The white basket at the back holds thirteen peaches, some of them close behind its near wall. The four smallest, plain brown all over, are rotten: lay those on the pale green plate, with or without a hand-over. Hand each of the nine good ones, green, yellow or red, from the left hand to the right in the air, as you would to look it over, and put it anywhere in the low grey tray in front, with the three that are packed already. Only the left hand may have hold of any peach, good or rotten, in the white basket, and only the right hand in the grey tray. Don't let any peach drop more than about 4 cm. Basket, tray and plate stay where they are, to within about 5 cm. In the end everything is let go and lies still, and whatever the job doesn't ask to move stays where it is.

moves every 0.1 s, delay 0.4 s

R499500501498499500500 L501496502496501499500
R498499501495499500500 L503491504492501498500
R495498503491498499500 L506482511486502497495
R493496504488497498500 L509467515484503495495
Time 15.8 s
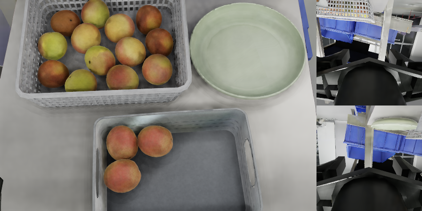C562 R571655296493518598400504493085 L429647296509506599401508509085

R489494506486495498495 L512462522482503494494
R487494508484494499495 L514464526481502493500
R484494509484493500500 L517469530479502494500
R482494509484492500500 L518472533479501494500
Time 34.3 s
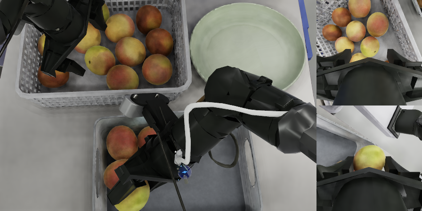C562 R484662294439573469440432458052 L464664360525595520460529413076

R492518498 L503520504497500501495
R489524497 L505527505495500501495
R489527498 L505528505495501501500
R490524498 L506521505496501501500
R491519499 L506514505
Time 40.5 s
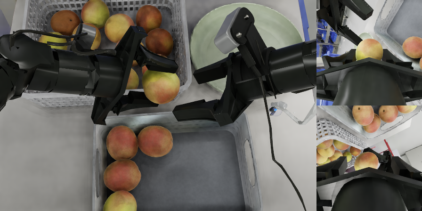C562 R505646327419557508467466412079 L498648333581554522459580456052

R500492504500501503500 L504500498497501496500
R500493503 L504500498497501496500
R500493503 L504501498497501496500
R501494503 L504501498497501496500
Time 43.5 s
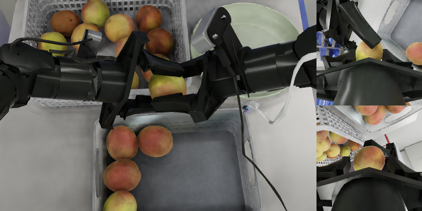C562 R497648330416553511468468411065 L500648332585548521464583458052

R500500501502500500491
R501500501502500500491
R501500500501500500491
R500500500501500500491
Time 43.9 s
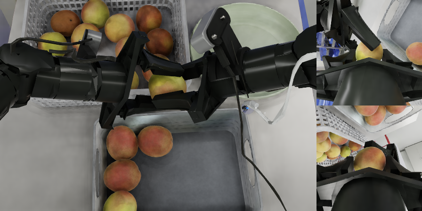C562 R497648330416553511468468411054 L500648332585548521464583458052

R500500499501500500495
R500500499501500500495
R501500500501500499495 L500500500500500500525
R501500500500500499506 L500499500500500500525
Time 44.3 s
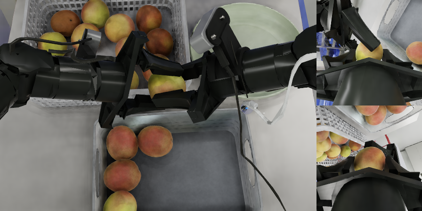C562 R496648330416553512468469411051 L500648332585548521464583458052

R507498498500500497500 L492495498500500501514
R514496496501501495500 L483492496
R516497495503503490500 L471488496502502503500
R516501496504505486500 L462487497504503505500
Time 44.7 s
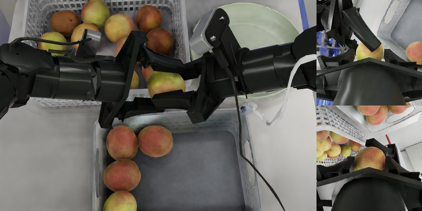C562 R496648331416553512468470410051 L500648332585548521464583457069

R513504498504505486500 L466491498504504506500
R512507499505506484500 L473497506507506510507
R512509499506506481500 L479502515510508514507
R514510501508508479500 L483507520511510517500
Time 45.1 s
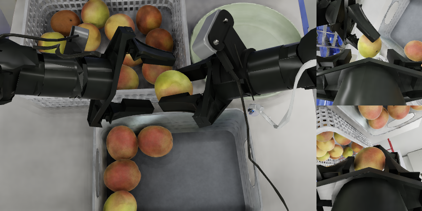C562 R500648329420559515465476409051 L494645331586548520464583457076

R515510503509509478500 L484513524511510519500
R516509505510509478500 L485516525511509519500
R517509507512510478500 L485515526511509519500
R517507509513510478500 L486515525512509519500
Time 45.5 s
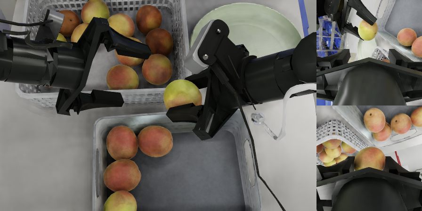C562 R503650327431570519461486409051 L486642332583553519456582464083

R516505511514509478500 L487514524513509519500
R515504512515508478500 L489515522513510519500
R515503512516508478500 L491514521513511519500
R515503512516507478500 L492514520514512520500
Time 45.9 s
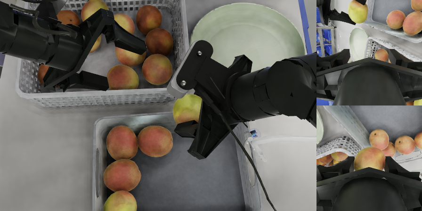C562 R507654323455585527456505411051 L481645340572568515435573481083

R516504512516506477500 L491513519514512520500
R516506512515506476500 L492513519515512520500
R515506513515505477500 L492512519515511519500
R512503514513503481500 L493509516513509515500
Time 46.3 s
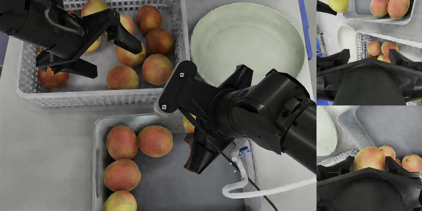C562 R511657321478590538453525415051 L478650345560579513421561495083

R511501515513502483500 L494507515512508514500
R511500515513502484500 L494505515512508513500
R511499515513502484500 L495504515512508513500
R511499515512501484500 L494503514512507512500
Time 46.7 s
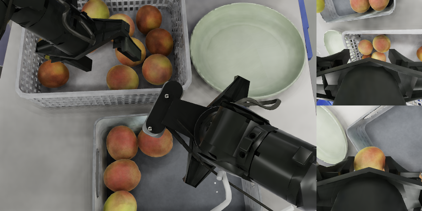C562 R515660319498589546455541420051 L476654347547587513412547509083

R512498515512501484500 L494504514512507512500
R513498515512501483500 L494503515512507512500
R511496516512500486500 L495501515511506509500
R509494517511499489500 L496498515510504506500
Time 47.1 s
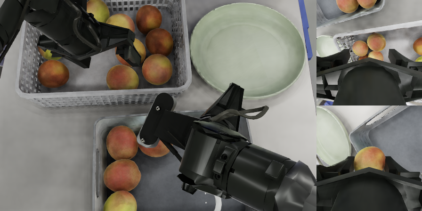C562 R516662319512585552459552425051 L475658349537592514408534520083

R508492517510499492500 L496495514510502504500
R507491517509499493500 L497494514510502504500
R507491517509499493500 L497494514509502504500
R507491517509499492500 L497494514509501503500
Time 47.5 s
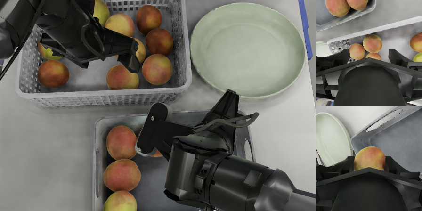C562 R518664318521582554463558427051 L474660349531594514407526526083

R506491516508498493500 L498494512508501502500
R504491514507498495500 L499496509506500501500
R503491511506498497500 L499497505504500501500
R502493508505498498500 L500497502
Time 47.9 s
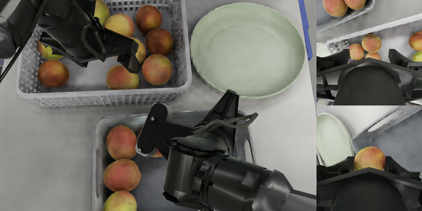C562 R518664319522581555464559428051 L474660350529595515407524528083

R501496505503499499500 L500498500
R501498502
hold
hold
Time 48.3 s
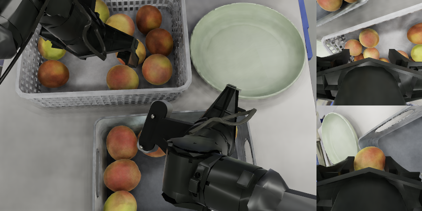C562 R519663322525577559467564431051 L473660353527594520407521530083

hold
hold
hold
hold
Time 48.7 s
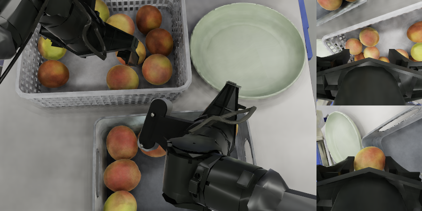C562 R519662322525575561468566432051 L473659353527594521407520530083

hold
R501505502 L502508501498501500495
R503510503 L504516501496501501495
R504518505 L506529501493501502500
R504522506 L508535501492502503500
R504522506 L508532501492502503500
R503520505 L507526501494501502500
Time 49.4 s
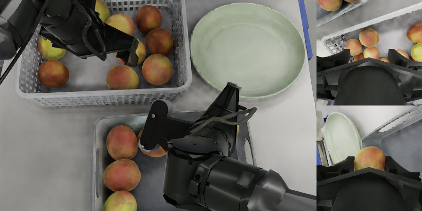C562 R520663322525575561468566432051 L473660353527594521407520530080

R502517504 L506520500495501502500
R502515503 L504517499495501501500
R502513503 L503514500496501501500
R502511502 L502510499497501501500
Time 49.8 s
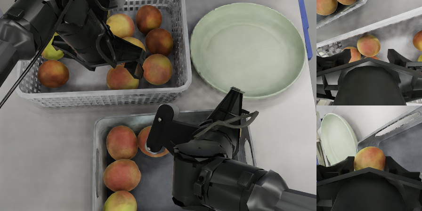C562 R522668324525575561468566432051 L475670353525596514407520530079

R502510502 L502508499
R502509501 L503508499
R502510501 L503509499
R502509501 L502509499
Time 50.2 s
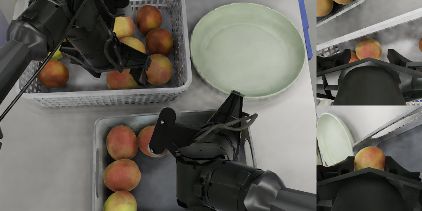C562 R522672325524575561468566432051 L477676353523597509407520531079

R502508501499500499514 L501508498498500500495
R502507501499501499512 L500507497498500500495
R502506500499501499506 L500506497498500500491
R502505500 L500505497498500500491
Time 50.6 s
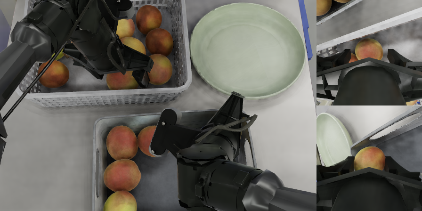C562 R523674325524575562468566432051 L478678354523597509407520531079

R502505499 L500503497498500500491
R503504499 L500503496497500500491
R502504499 L500504496497500500491
R502504500 L500503496498500500491
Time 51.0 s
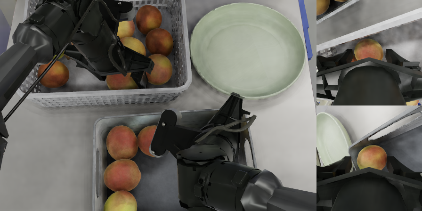C562 R523675326524575562468566432063 L478679354523597509407519531069

R502503500 L500501497498500500491
R502501500 L500501497498500500491
L500501497498500500491
L500500498499500500491
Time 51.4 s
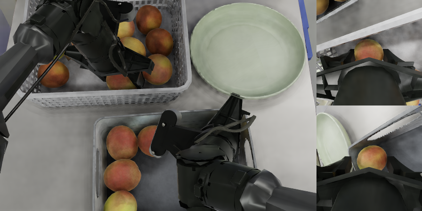C562 R523675326524575561468566432063 L478680354523597509407520530055

L500500499499500500491
L500500499500500500495
L500500500500500500495
L500500500500500500495
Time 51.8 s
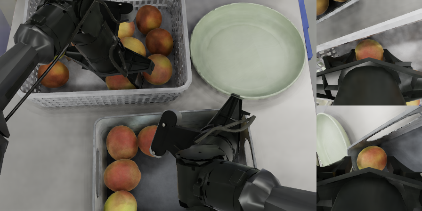C562 R523676326525575561468566432063 L478680354523597509407520530050

L500499499500500500506
R498493493 L500494501
R495486487 L499488501
R490474482499497504500 L498476503504499499500
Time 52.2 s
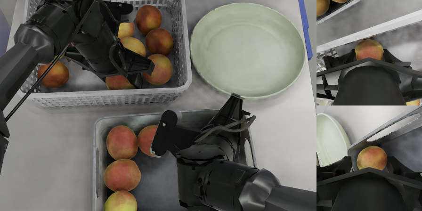C562 R523676326525575561468566432063 L478680353523597508407520530049

R485464481498494509500 L498466506507499497500
R484467488497491514500 L498455509511497495500
R484473495496489517500 L498448509512497493500
R486483500497490515500 L498456508510497494500
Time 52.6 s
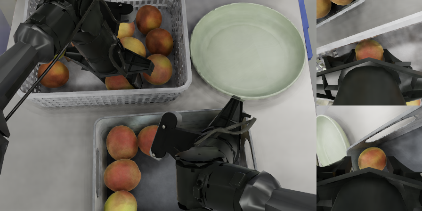C562 R523675324525576560468565431063 L478679352523597506407520531049

R484486503497489516500 L501456504509496492500
R482487504496487518500 L503454501508495490500
R482489504497489516500 L503461501506496490500
R480486505498487519517 L507467495503496488500
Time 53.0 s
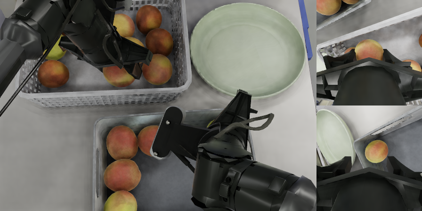C562 R521665320512580558465559427063 L478669353526596513407521531049

R478484506497487522517 L512473491501495485500
R476480507497484525508 L517479486498495483500
R473477508498484527500 L519482486498495482500
R472474510499484529500 L521486488498495481500
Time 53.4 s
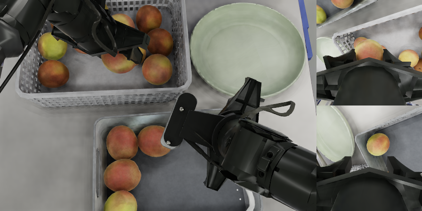C562 R520661322497584554464549421067 L479657352534592519409527530049

R472471512500486530500 L521488490497494480500
R472468514501487530500 L520489491498494480500
R473465517501489530500 L519489492498494480500
R475466517500490530500 L520488491498494478500
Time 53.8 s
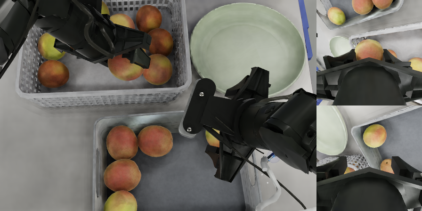C562 R519659322473586543468534411079 L484653345547587515413543524049

R477470516499492527500 L520488491498494478500
R480475514499495523500 L517489495499494481500
R482476513498497521500 L514489498499494483500
R483478512498498519500 L512490499499494484500
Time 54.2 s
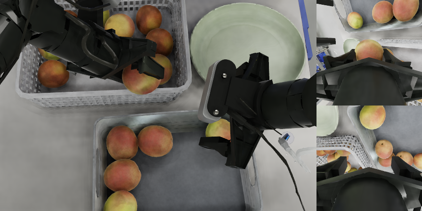C562 R514653323446578531477521405079 L490652338562578512422560517049

R484478511498498518500 L511490499499495485500
R484478509497499517500 L509490500499495487500
R484479509497500516500 L508491501500496489500
R484479509498500516500 L507491501500496489500
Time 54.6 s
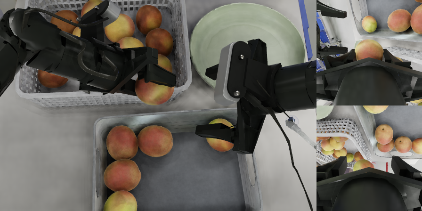C562 R512650326431569523483515403079 L495651333574566512433573512049

R484478509498500517500 L507492500499496489500
R485477509497499517500 L508491499498496488500
R485478508498500515500 L506491501499496491500
R486480507498502513500 L504492503500497493500
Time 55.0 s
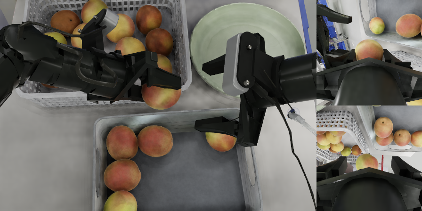C562 R511648327425564517487511401079 L498651332580559514440580508049

R487481506499503511500 L503492504500498495500
R487481506499503511500 L503493503500499496500
R487481506499503511500 L503493503500499496500
R487482507499503511500 L503493503500499496500
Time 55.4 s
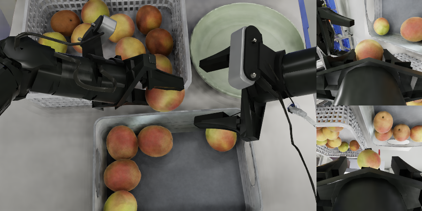C562 R510647328421559513490509401079 L499650331583553516446584506049

R489483506499503510500 L502494502500500497500
R491487504499503508500 L501496502
R493490502499502506500 L501498501
R495493501499501504500 L501498501
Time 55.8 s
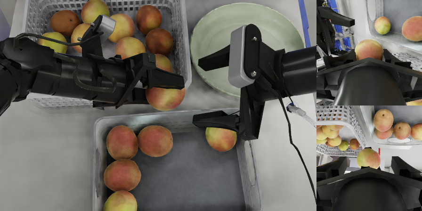C562 R509646328419558513490508401079 L499650331584551517447585506049

R497496500
R498498500
hold
hold
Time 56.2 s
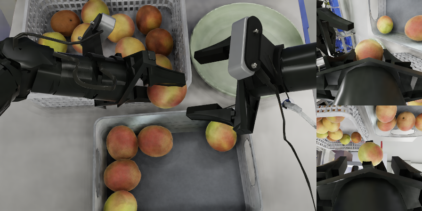C562 R507643329416553515487507401079 L500649332585550517448586505049

hold
hold
hold
R495504500
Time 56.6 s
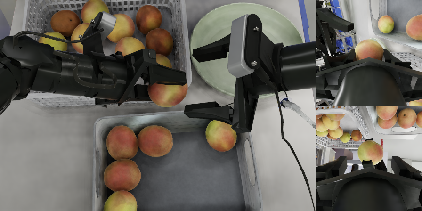C562 R507642329416551515487506401079 L500648332585550517449586506049

R489508500
R485511502
R485511504
R488511505
R491509505
R494507504
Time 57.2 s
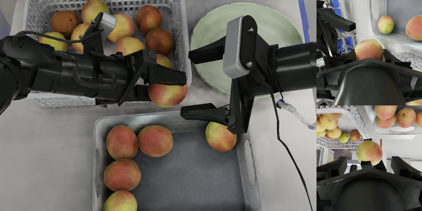C562 R505643329415551513488505401079 L500648332585550517449586506049

R495506504501502499495
R495505504501502499495
R494505504
R495504503
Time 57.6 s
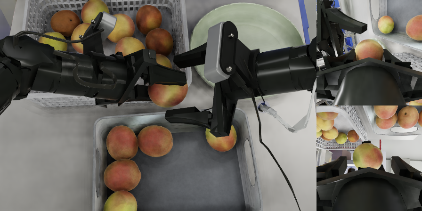C562 R500646329415551513488505401079 L500648332585550517449586506049

R497503503502501499495
R498501503502501499495
R500500503502501499491
R501499503502501499491
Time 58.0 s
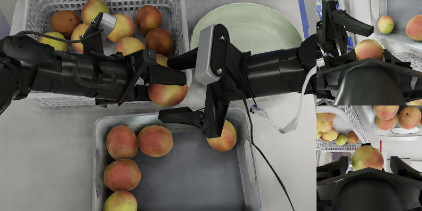C562 R498648330415551513487505401075 L500648332585550517449586506049

R501499503502501500491
R501499503502501500491
R502499503502501499491
R501499501501501499491
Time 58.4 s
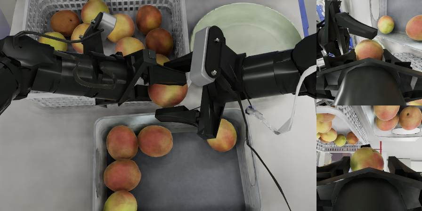C562 R496649330415552513487504401065 L500648332585550517449586506049

R501499501501500499491
R501499501501500499491
R501499500501500499491
R501499500501500500491
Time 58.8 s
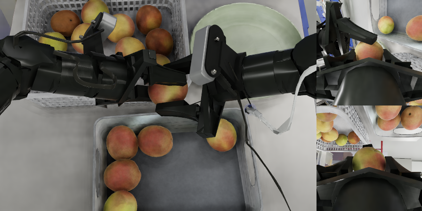C562 R496649330415551514486505401054 L500648332585550516449586506049

R501499500501500500495
R501500500501500500495
R501500500500500500495 L499500500500499500525
R501500500500500500506 L499500500500499500525
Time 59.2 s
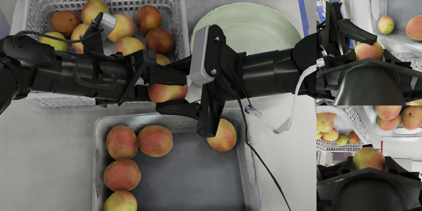C562 R496649330416552514486505401050 L500648332585550516449586506049

R505498498500501499500 L489495498500500500514
R509496496500502498500 L480491496
R510497495500505496500 L470483495498498501500
R509499495499507495500 L466480493497497502500
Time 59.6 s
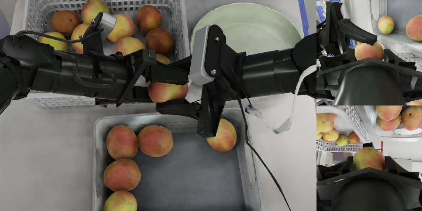C562 R496649330416552515486506401050 L500648332585550516449586506066

R507502495499508495500 L467481493496497503500
R505506493499509493500 L477490505493492505505
R504509493500511490500 L486497517490487507505
R504510493500513489500 L491508528488483509500
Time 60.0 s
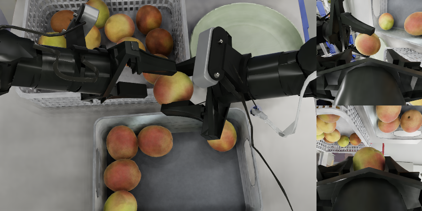C562 R499648330418554518484508402050 L493643332585549519450586504074

R505511494501514488500 L492516536488480510500
R505511496501515488500 L492524541488479510500
R506510499502515488500 L492527542488478510500
R507509501503516488500 L492526541489478510500
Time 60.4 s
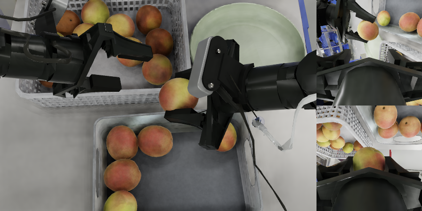C562 R500650327425561525476510403050 L486638334581554522446584492078

R507508502504516488500 L493525539490478511500
R507506504506516488500 L493523535491479511500
R506504506507515488500 L493521533491479511500
R504502507508514489500 L493520531492478511500
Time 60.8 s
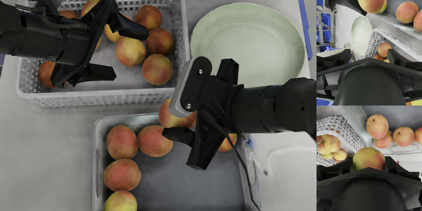C562 R501654321438572531467512406050 L483645345569566528442574467078

R502501507509513490500 L493519527492478511500
R501500507509514488500 L493517523493480511500
R500500507510513487500 L494514520494482511500
R499500509509510489500 L494509517497486509500
